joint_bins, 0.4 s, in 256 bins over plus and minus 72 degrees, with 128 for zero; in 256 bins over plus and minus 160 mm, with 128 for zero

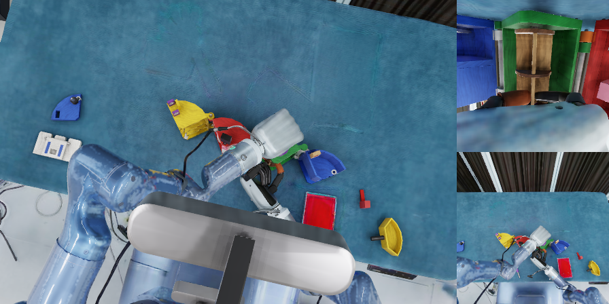R joints 40 -123 -4 -40 -96 80 252, 416 -73 95, 96 -28 -1, 28 96 -5, 3, tips 5 105 99, -7 112 129, -13 79 74, -29 85 66, -47 88 59. L joints -107 -87 9 -91 14 50 30, 429 -76 154, -11 -13 -98, 72 -69 1, 40, tips -1 98 118, 14 135 136, 23 76 92, 36 81 76, 55 87 71. Camera 216 -5 1103, 18 4 -98, 23 -97 0

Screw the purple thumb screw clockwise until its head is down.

128 128 128 128 128 128 128 0 128 128 128 128 128 128 128 128 128 128 128 128 128 128 128 128 128 128 128 127 128 128 115 128 128 128 128 128 128 128 128 128 128 128 128 128 128 128
